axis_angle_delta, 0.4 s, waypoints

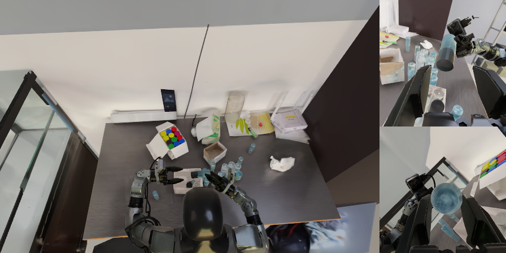R 270 -36 203, 54 80 25, 65 -22 -72, 31. L 267 82 210, 4 -100 -2, -97 -5 23, 50. Camera -84 49 1092, 57 -1 -82, -3 -100 0

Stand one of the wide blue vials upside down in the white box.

right position: 0.0 0.3 0.7; rotation: 0.99 0.04 -0.10 7.4; gripper: 1.9
left position: 0.3 -0.7 0.6; rotation: -0.39 -0.48 -0.79 3.0; gripper: 5.0
